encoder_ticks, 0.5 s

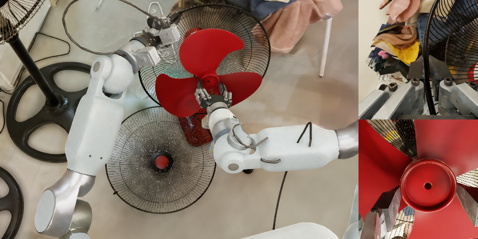R joints 10 51 -66 113 -87 -24 -79, 609 -114 466, 93 -9 -35, 20 94 29, 64. L joints 1 -67 15 -71 2 4 34, 760 -59 622, 65 -74 -19, -55 -28 -79, 8. Camera 81 118 1433, 40 -10 -91, -25 -97 0
2158,2631,1295,3337,1062,1775,1150,64,2065,1285,2214,1235,2073,2089,2436,8

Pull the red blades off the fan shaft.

2144,2627,1311,3359,1047,1782,1133,22,2065,1286,2214,1235,2073,2089,2436,0
